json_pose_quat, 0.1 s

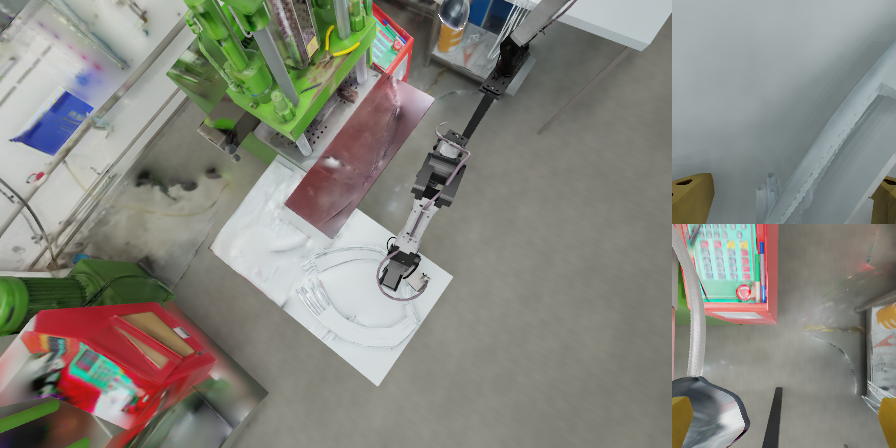R 273 -241 383, 45 0 -89, 2 -100 1, 94. L -111 601 14, -20 5 -98, 14 99 2, 75. Camera -68 686 1076, 23 -7 -97, -79 -59 -14
{"right": {"position": [0.273, -0.241, 0.383], "rotation": [0.001, 0.972, 0.010, 0.234], "gripper": 0.094}, "left": {"position": [-0.111, 0.601, 0.014], "rotation": [0.103, -0.068, -0.992, -0.019], "gripper": 0.075}}

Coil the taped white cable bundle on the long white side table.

{"right": {"rotation": [0.001, 0.972, 0.010, 0.235]}, "left": {"position": [-0.102, 0.603, 0.017], "rotation": [0.074, -0.062, -0.995, -0.030], "gripper": 0.076}}
